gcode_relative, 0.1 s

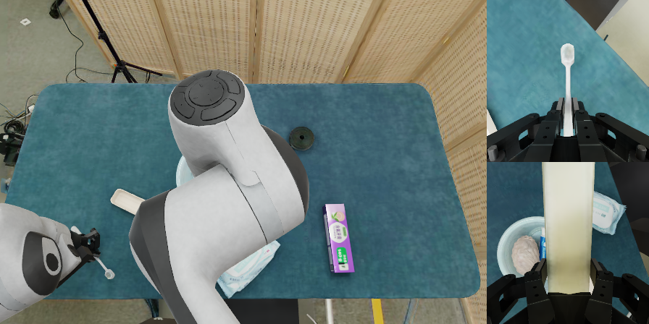R 389 29 309, 0 0 -100, -93 38 0, 50. L 263 387 70, -9 -9 -99, -75 66 1, 9. Camera 240 -12 856, 36 2 -93, 6 -100 0

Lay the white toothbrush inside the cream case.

T1 G91 G1 X0.0 Y0.0 Z0.0 A0.0 B0.0 C0.0 S10.6
T2 G91 G1 X10.7 Y-8.1 Z-0.5 A0.2 B-0.2 C1.7 S0.2
